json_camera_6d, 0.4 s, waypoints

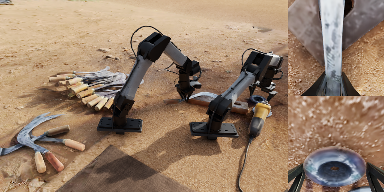R 707 9 1247, -5 86 51, 61 43 -66, 97. L 245 16 1204, 17 78 61, 47 48 -74, 22. Camera 701, 0 -84 -54
{"right": {"position": [0.707, 0.009, 1.247], "rotation": [0.788, -0.279, 0.549, 0.614, 0.427, -0.664], "gripper": 0.097}, "left": {"position": [0.245, 0.016, 1.204], "rotation": [0.866, -0.409, 0.286, 0.471, 0.478, -0.741], "gripper": 0.022}}

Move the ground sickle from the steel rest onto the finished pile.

{"right": {"position": [0.697, -0.032, 1.219], "rotation": [0.789, -0.366, 0.493, 0.614, 0.427, -0.664], "gripper": 0.098}, "left": {"position": [0.218, -0.025, 1.177], "rotation": [0.837, -0.436, 0.332, 0.525, 0.465, -0.713], "gripper": 0.000}}
